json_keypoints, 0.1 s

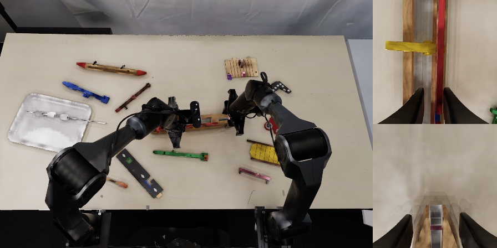R 357 -164 29, -3 26 -97, -99 -11 0, 45. L 317 6 73, 19 -23 -95, -98 -11 -17, 16. Camera 7 2 933, 34 -2 -94, 0 -100 2
{"right": {"points": [361.3, -194.9, 145.0, 389.3, -160.5, 28.9, 325.1, -167.8, 29.2]}, "left": {"points": [294.0, 33.3, 187.7, 299.8, 3.6, 70.2, 334.8, 7.7, 76.3]}}

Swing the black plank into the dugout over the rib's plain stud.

{"right": {"points": [361.0, -196.4, 147.9, 389.6, -162.2, 31.8, 324.1, -168.9, 32.3]}, "left": {"points": [292.2, 30.7, 189.2, 297.1, 0.1, 71.9, 332.9, 4.0, 78.0]}}
